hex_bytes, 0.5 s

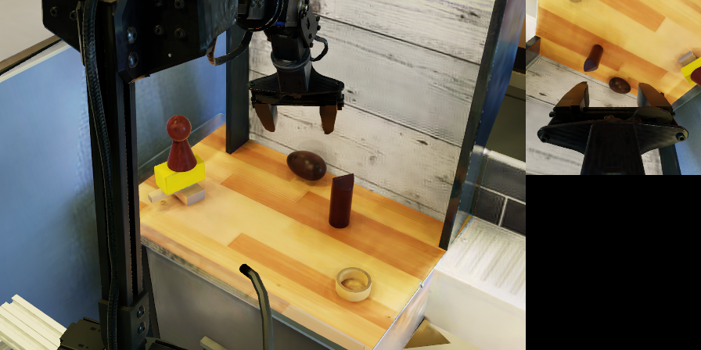R 41 426 644, 14 95 28, -98 9 18, 56. Camera 601, 0 62 79, 100 0 0

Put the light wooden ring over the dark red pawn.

9A36F996E83F960B47000
